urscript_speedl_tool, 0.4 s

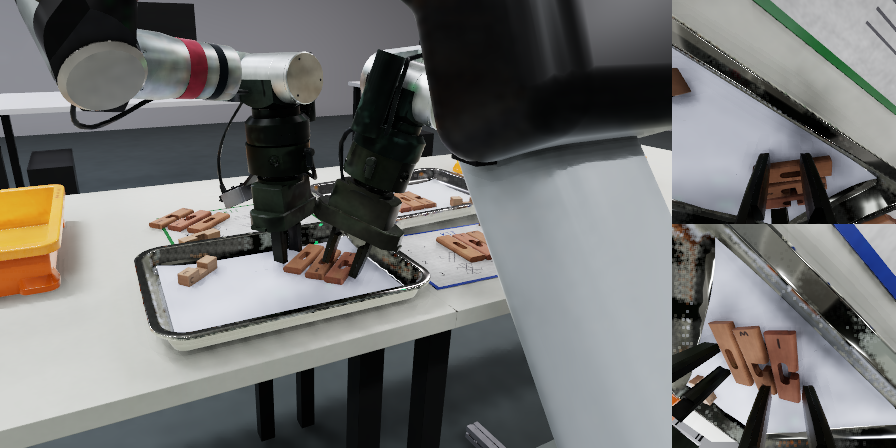R 12 295 641, -31 95 -1, 86 28 -42, 29. L -69 302 694, 6 100 -3, 45 0 90, 28. Camera 323, 0 35 94, 100 -1 0

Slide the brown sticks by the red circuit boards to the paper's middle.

speedl(in_tool([0.004, -0.008, 0.001, 0.00, 0.00, 0.00]), a=5) # right
rq_move(145) # right
speedl(in_tool([-0.008, 0.002, 0.002, 0.00, 0.00, 0.00]), a=5) # left
rq_move(144) # left
